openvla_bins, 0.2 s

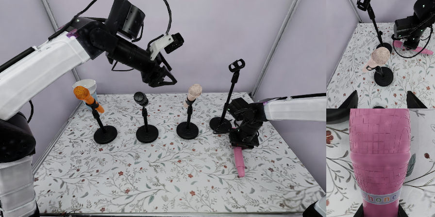R 322 168 639, 8 67 74, 97 11 -20, 33. L 21 -107 465, 77 24 59, 22 76 -61, 61. Camera 579, -1 -77 -64

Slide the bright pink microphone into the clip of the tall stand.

104 131 122 129 140 140 74 128 128 128 128 128 128 165
